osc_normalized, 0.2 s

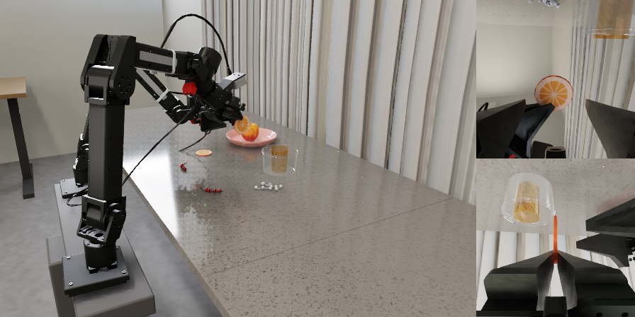R 422 8 176, 74 20 -64, -25 97 1, 3. L 424 51 148, 28 -96 -1, 96 28 -2, 73. Camera -31 -1004 457, 38 86 -34, 91 -41 0

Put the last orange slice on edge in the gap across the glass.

[0.000, 0.000, 0.000, 0.000, 0.000, 0.000, 1.00, -0.016, 0.049, -0.032, 0.069, 0.131, 0.099, -0.77]
